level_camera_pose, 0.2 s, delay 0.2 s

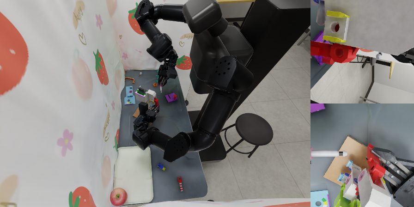R 39 722 650, -28 94 -22, -95 -30 -5, 15. L 12 819 527, 52 26 82, 86 -18 -48, 10. Camera 956, 0 83 56, 100 0 0
R510680412472594478405470495015 L503705382552526582586482452010

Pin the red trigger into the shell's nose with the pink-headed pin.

R510680412472594478405470495000 L500705383552526582586482452000
